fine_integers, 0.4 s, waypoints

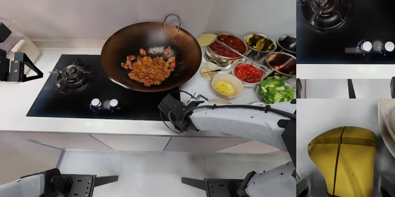R 302 -187 13, 54 -44 -71, -62 -78 1, 76. L 276 357 298, 47 0 -88, 1 -100 0, 98. Camera 54 -2 549, 51 3 -86, 3 -100 -1
30197,-18739,1256,25446,-8821,10331,7577,27577,35738,29752,30474,117,7540,9820

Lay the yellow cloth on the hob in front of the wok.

30372,-18915,1831,25172,-9064,10502,7606,27572,35738,29755,30473,122,7539,9820
